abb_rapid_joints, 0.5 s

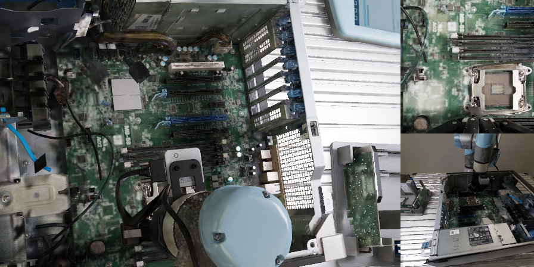R joints 66 -103 150 -137 -90 -208, 305 7 45, 0 -1 -100, 7 -100 1, 0. Camera 320 195 745, 15 -34 -93, -6 -94 34
MoveAbsJ [66.2,-102.9,149.7,-137.3,-90.4,-207.7], vmax, fine, tool0;
g_MoveTo 0.0;

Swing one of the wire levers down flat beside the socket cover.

MoveAbsJ [66.2,-102.4,149.8,-137.9,-90.4,-207.6], vmax, fine, tool0;
